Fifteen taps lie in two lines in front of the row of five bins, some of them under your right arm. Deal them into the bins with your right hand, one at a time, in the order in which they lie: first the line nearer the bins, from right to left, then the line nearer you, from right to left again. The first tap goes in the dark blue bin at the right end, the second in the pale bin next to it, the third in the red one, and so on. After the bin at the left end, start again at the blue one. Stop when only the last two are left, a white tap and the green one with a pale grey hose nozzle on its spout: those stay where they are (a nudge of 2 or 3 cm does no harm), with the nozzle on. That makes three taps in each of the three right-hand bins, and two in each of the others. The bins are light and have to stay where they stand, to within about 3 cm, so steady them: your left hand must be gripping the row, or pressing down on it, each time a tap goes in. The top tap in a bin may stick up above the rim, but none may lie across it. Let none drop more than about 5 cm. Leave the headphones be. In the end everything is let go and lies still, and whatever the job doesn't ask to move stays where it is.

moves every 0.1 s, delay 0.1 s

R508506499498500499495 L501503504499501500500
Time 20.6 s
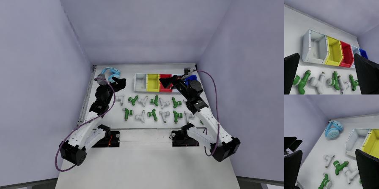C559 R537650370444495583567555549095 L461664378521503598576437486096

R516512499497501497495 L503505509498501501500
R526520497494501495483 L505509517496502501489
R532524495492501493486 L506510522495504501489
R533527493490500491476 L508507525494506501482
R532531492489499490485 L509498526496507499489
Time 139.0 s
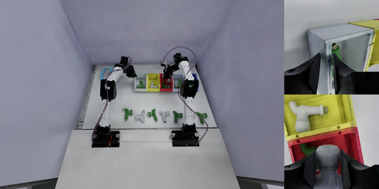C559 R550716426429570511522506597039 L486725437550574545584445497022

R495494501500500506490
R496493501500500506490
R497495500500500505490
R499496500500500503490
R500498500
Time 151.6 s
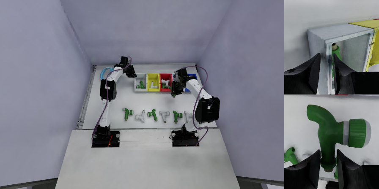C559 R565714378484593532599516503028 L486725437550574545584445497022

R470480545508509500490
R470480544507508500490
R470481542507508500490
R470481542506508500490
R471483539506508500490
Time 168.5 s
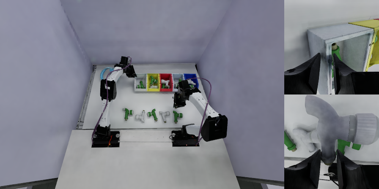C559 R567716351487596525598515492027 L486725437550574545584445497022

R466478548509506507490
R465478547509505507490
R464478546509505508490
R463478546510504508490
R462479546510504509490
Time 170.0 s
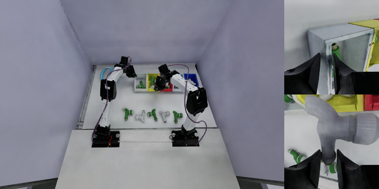C559 R529712389470590533592536486027 L486725437550574545584445497022

R457479544509502510490
R458480544509502510490
R458480543509502510490
R458481543508502510490
R458481542508502510490
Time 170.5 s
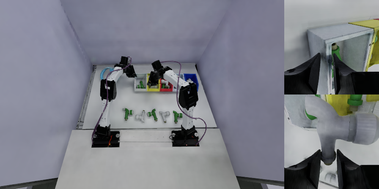C559 R515712402464586536589543486027 L486725437550574545584445497022

R458482541508502509490
R470482529506502507490
R474484525505502506490
R478485521504502506490
R478484523505502506490
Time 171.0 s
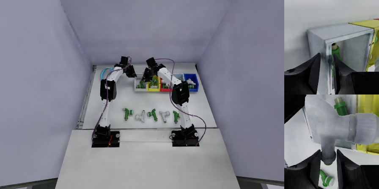C559 R503712414459583539586549486027 L486725437550574545584445497022

R481486519505501505490
R483487514504500504490
R485487512504500504490
R486485513505500504490
R487486512505501504490
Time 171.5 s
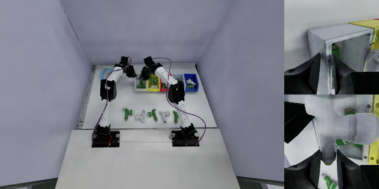C559 R498714419458581540585551486027 L486725437550574545584445497022

R487486512505501504490
R487485512505501504490
R487486512505500504490
R490487510504500503490
R492486507504500503490
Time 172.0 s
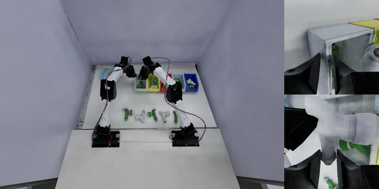C559 R495715421457580541584552486027 L486725437550574545584445497022

R494484505504501503490
R495483505504501503490
R495483505504501503490
R496483505505501503490
R496484505505500502490
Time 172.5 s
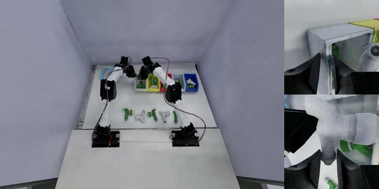C559 R494715422456580540584553485027 L486725437550574545584445497022

R496486505504500502490
R497486505504500502490
R498489504503500501490
R501499501
hold
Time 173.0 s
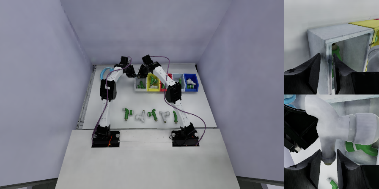C559 R493711423454578543582555488027 L486725437550574545584445497022

R501503500
R501502500
R501502500
R501503500
R501506499
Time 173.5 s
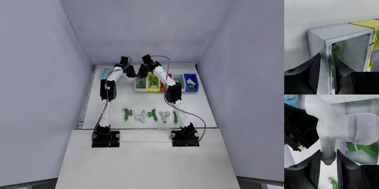C559 R493710423454577544582556488027 L486725437550574545584445497022

R501508499
R501506499
R501504499
hold
hold
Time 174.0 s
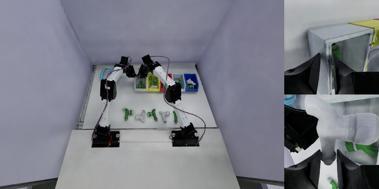C559 R493711423455578543583555487027 L486725437550574545584445497022

hold
R497500500506498501490
R493499501511495502490
R492501498515492502490
R489484501521489504490
R493485505520492504490
R494487510518495505490
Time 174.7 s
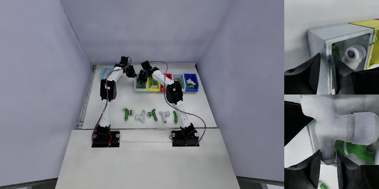C559 R493725418454580540585552493027 L486725437550574545584445497022

R494493511515497506490
R495500509512498505490
R495499508510498504490
R496498506508498503490
R498500503506499501490
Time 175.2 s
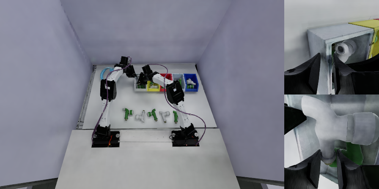C559 R492731419451575545583555499027 L486725437550574545584445497022

R499505500504499500490
R500506499503499500514
R500506499502499499509
R501507499501499499508
R501507498
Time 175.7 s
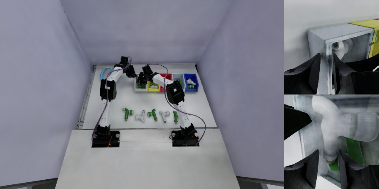C559 R491730420450572548583556501034 L486725437550574545584445497022

R501507498
R501507498
R501497498
R501487498
R501474498
R502461497
R506456493
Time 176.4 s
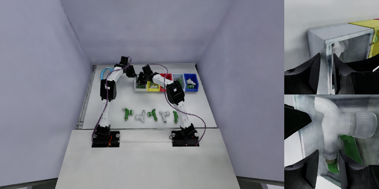C559 R492730420451573547583556501034 L486725437550574545584445497022

R508452491
R516453483503500500500
R522453476503500499500
R529459470503501497500
R530464470503501496500
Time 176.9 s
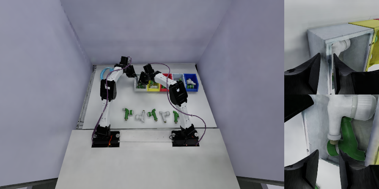C559 R496723413452575545585553501034 L486725437550574545584445497022

R533473469502502495500
R534478470502503494500
R535481470502503493506
R535481471502504493506
R536482471502504492508
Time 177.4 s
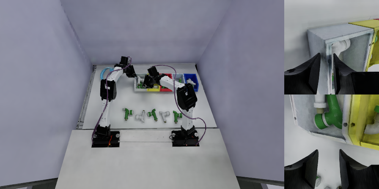C559 R507719400457579544588548500038 L486725437550574545584445497022

R536484469501504491500
R537486468501504491506
R538489467500504490500
R539491467500504490500
R539492467499504489500
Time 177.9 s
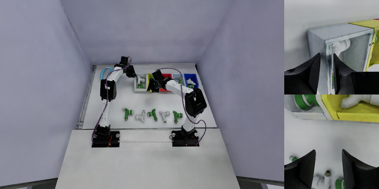C559 R519717387466582545592539497046 L486725437550574545584445497022

R539494467499504489500
R539495466499504488500
R539496465499504488500
R539497464499504488500
R539498464499504488500
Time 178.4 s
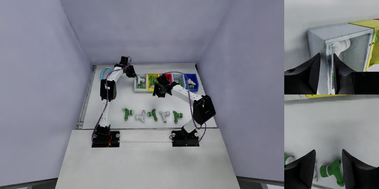C559 R531717375476586545595529494046 L486725437550574545584445497022

R539499463498504488500
R540500463498504488500
R540501463498504488500
R541502462498504487500
R540502462497504487500
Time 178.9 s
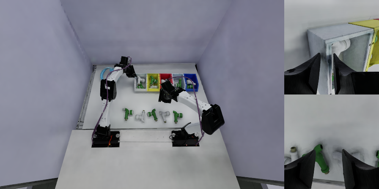C559 R543718362486588545598520491046 L486725437550574545584445497022

R540503462497504488500
R541505463497504488500
R542506462497504488500
R542506462497504488500
R541507462497504489500
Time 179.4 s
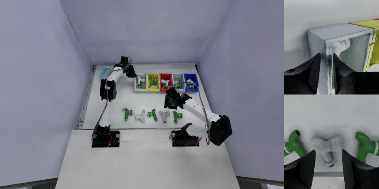C559 R554720349495590544599510489046 L486725437550574545584445497022

R540508463497504489500
R532506471497504491500
R529506475497503492500
R525506478497503493500
R525508479497503494500
